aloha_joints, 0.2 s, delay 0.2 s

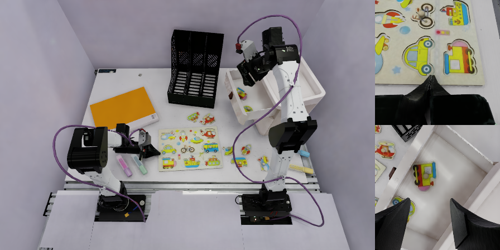R joints 5 116 136 -77 -17 -36, 453 -239 281, 50 32 -80, 68 -72 14, 56. L joints 3 99 33 -21 73 81, 225 163 24, 6 -96 -29, -99 -9 10, 0. Camera -169 9 957, 51 2 -86, 0 -100 -2
[0.047, 1.726, 0.576, -0.365, 1.280, 1.407, 0.00, 0.085, 2.024, 2.380, -1.339, -0.293, -0.636, 0.69]

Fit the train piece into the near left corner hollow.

[0.047, 1.726, 0.568, -0.371, 1.224, 1.393, 0.00, 0.068, 2.047, 2.400, -1.411, -0.431, -1.034, 0.52]
